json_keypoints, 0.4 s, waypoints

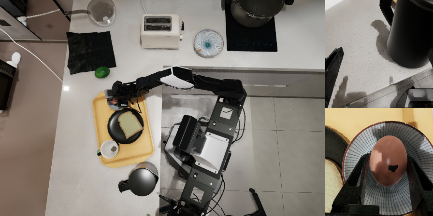R 550 -46 70, 58 31 -75, 46 -89 -1, 42. L 146 335 156, 92 1 -40, 1 -100 -2, 101. Camera 237 52 1011, 7 -16 -98, -92 -40 0
{"right": {"points": [480.3, -82.4, 160.3, 535.8, -18.0, 70.1, 564.2, -73.4, 69.5]}, "left": {"points": [35.9, 333.7, 203.0, 146.6, 275.0, 154.3, 145.8, 395.9, 156.8]}}

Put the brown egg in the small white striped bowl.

{"right": {"points": [483.7, -81.7, 145.9, 539.6, -20.5, 54.7, 565.6, -70.4, 54.4]}}
